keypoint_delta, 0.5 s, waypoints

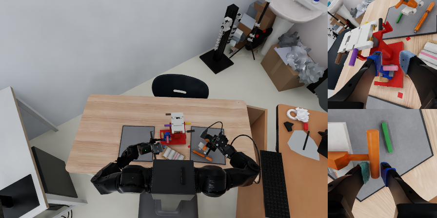R 271 1163 379, -3 96 28, 58 -21 78, 13. L -15 1068 351, 85 37 37, 15 50 -86, 26. Camera 1246, -2 88 47, 100 2 0

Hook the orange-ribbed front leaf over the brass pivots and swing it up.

R468486435479444610457434587 L540451499496512482482558481
